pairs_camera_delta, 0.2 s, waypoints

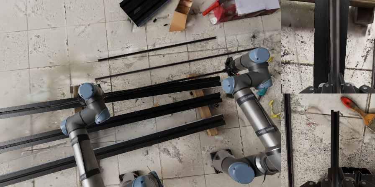R 555 -150 1069, -1 10 100, 21 97 -9, 14. L -243 16 1040, 0 10 100, -20 -98 9, 14. Camera 1198, 0 -9 -100

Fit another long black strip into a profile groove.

R: position x=-14 y=+20 z=-7 rotation rx=+0.1 ry=+0.4 rz=+1.3 grip=-14 | L: position x=-14 y=+20 z=-1 rotation rx=+0.2 ry=+0.8 rz=+0.3 grip=-14
